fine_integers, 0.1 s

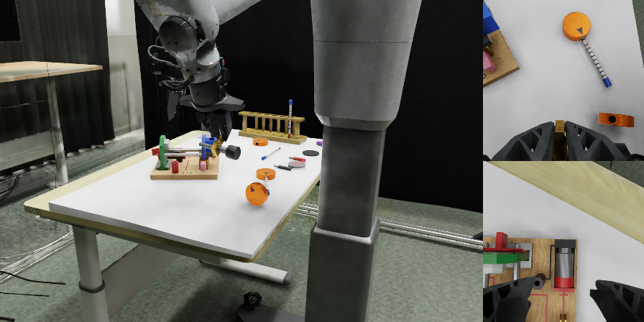R 515 -199 144, 22 11 -97, 45 -89 0, 49. L 275 -32 146, -3 -41 -91, -100 5 2, 7. Camera -139 736 389, 41 -85 -32, -90 -43 0
51534,-19890,14383,-29746,-7078,-3784,4928,27519,-3169,14564,19368,-20196,3959,683

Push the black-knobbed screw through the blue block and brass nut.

51534,-19890,14383,-29760,-7079,-3778,4992,28442,-4424,15942,19325,-18637,5455,0
